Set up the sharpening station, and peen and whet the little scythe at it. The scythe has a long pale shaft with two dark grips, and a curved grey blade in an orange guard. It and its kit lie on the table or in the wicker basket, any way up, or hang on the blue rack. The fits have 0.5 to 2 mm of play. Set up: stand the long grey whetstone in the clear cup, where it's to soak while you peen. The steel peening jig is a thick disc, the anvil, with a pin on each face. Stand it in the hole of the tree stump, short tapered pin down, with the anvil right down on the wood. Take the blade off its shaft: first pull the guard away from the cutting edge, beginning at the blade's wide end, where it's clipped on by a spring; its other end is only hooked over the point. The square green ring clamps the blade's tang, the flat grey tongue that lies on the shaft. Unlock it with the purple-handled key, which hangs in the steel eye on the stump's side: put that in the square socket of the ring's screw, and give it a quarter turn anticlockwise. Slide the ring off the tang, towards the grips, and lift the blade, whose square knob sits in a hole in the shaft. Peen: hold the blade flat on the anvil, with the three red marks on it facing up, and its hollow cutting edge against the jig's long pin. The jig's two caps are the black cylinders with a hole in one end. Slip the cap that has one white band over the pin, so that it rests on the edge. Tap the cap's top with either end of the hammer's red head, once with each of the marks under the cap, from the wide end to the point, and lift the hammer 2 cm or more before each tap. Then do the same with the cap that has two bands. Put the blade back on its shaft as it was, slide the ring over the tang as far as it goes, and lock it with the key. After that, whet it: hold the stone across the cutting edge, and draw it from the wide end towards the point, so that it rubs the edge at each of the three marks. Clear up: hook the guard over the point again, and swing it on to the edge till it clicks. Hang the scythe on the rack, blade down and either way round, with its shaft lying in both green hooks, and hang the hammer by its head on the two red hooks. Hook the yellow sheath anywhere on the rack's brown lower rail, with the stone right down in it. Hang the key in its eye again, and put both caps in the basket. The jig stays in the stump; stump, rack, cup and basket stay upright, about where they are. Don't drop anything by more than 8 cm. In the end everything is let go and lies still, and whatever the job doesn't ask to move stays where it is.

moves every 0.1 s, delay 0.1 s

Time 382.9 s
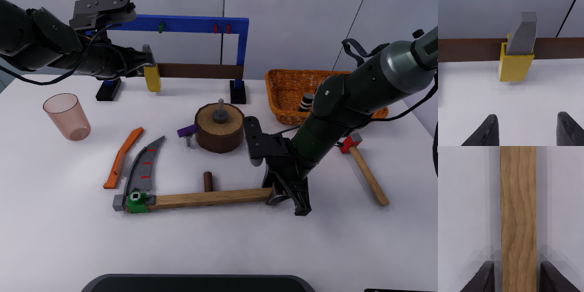C549 R527607309476597493491505599029 L453574366518565573598482492039

L498523465480503496500
L498523465480502498500
L497524462477502499500
L495527455473501501500
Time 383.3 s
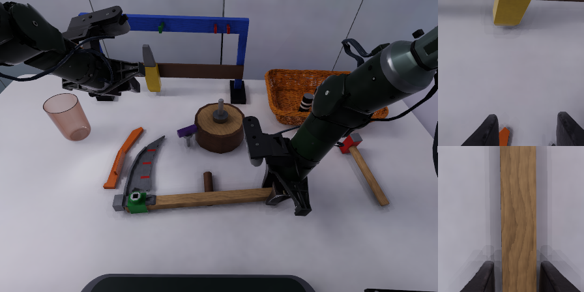C549 R527607309476597493491505599029 L452579355524578557597475494039

L495527453472501504500
L495525455473500507500
L494522458475500509500
L496516470482501507500
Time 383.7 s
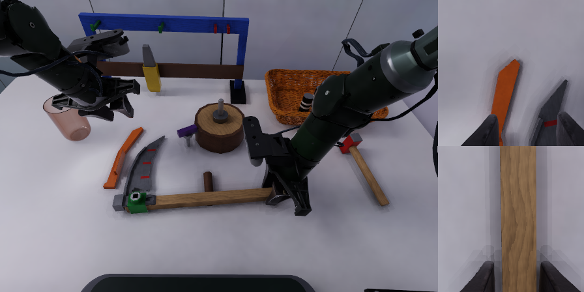C549 R527607309476597493491505599029 L449585342520592534598479500039

L498516472483501508500
L498517473484501508500
L498518473484501509500
L498516478487501508500
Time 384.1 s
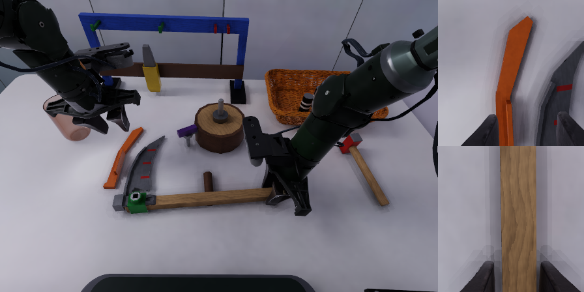C549 R527607309476597493491505599029 L448588334513597519599486502039

L498514481489501508500
L498512483490501507500
L498511483490501507500
L497511483491502507500
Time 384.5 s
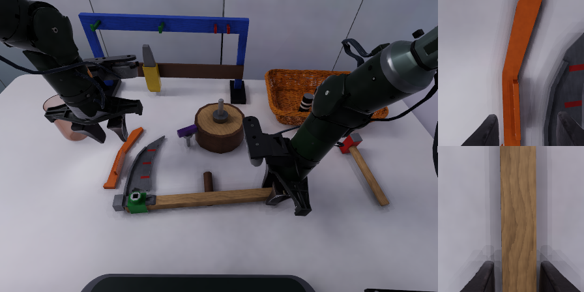C549 R527607309476597493491505599029 L448590330507599511600493503039

L497511484491501507500
L497511484491501507500
L498511485492501507500
L498509487493501505500
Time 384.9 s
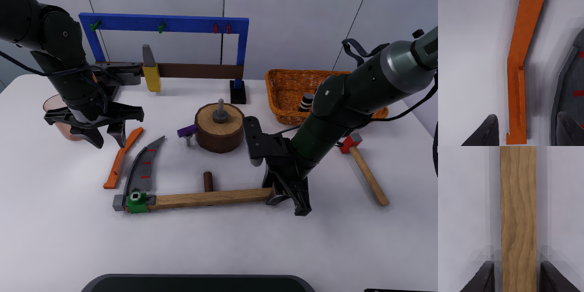C549 R527607309476597493491505599029 L447591327501600505600499502039

L498508490495501504500
L498506492496500503500
L499506493496500502500
L499506493496500502500
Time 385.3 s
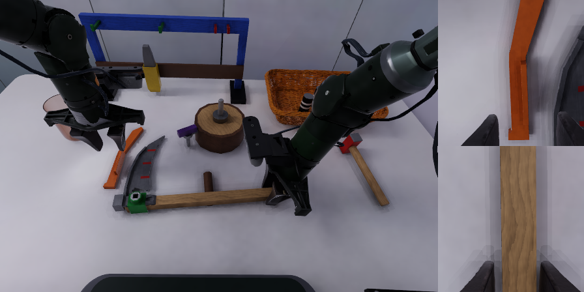C549 R527607309476597493491505599029 L447592326499600504600501501039

L499506493496501502500
L499505494497501502500
L499503496
L499502497
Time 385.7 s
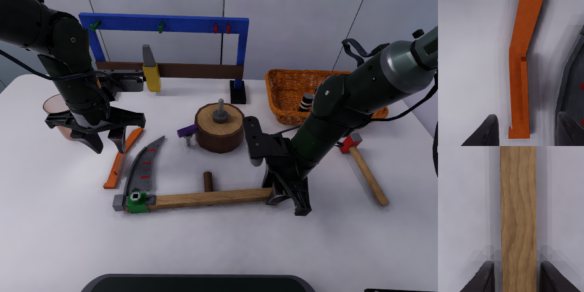C549 R527607309476597493491505599029 L447593325498600502600502501039

hold
hold
L500510499499500500484
L500517500499499500484
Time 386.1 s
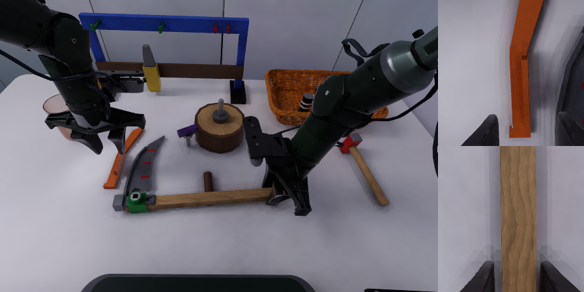C549 R527607309476597493491505599029 L447593325498600501600502501036

L500519500499500500492
L500518501
L500515501
L500513501
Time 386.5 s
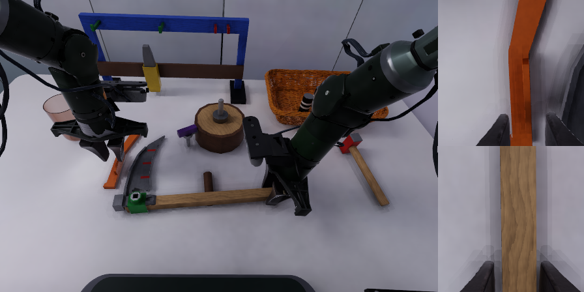C549 R527607309476597493491505599029 L447598325497600499600503501024

L499509501
L499508501
L499508501
L499510501
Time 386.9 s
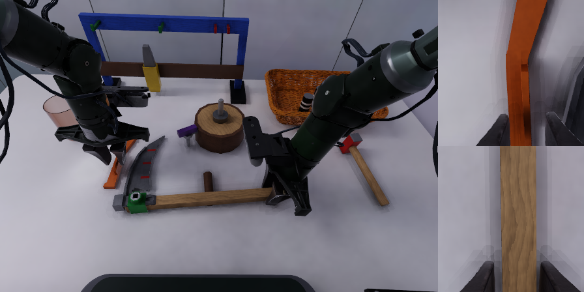C549 R527607309476597493491505599029 L447601325497600499600503500024

L499510501
L499507501
L498504501
L498502501
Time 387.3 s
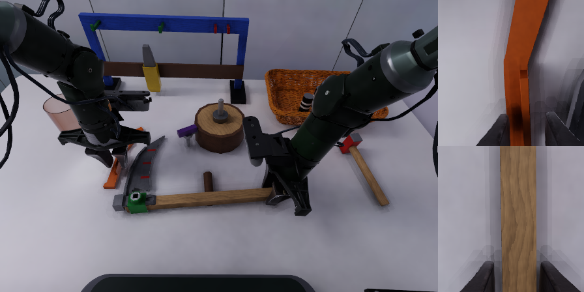C549 R527607309476597493491505599029 L447604325497600499600503500024

L498502501
L498502501
L498502501
L498501500
hold
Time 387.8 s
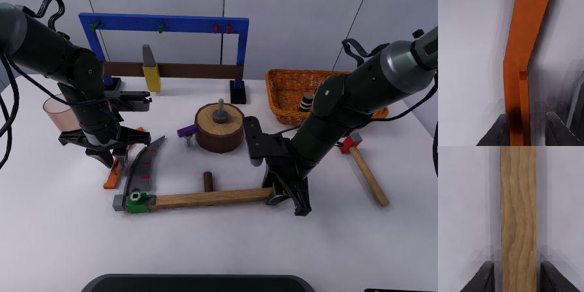C549 R527607309476597493491505599029 L447604325497600500600503500024

hold
hold
hold
hold
R500500501500500500471 L500500500500500500476
